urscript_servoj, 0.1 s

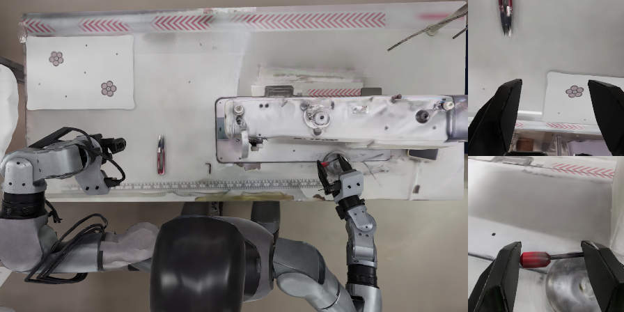R joints 43 -46 -18 -23 46 -2 27, 173 -263 47, 83 29 -48, 30 -95 -6, 48. L joints -70 110 -48 -5 2 -75 -73, 198 261 149, 17 1 -99, -11 99 -1, 54. Camera 198 -35 768, -3 2 -100, 3 -100 -3
servoj([0.7428, -0.8049, -0.3123, -0.4044, 0.7969, -0.0345, 0.4744]) # right
rq_move(106) # right
servoj([-1.2166, 1.9271, -0.8372, -0.0907, 0.0390, -1.3052, -1.2666]) # left
rq_move(86) # left

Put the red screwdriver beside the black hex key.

servoj([0.7406, -0.8092, -0.2439, -0.4680, 0.7421, -0.0367, 0.4824]) # right
rq_move(242) # right
rq_move(85) # left
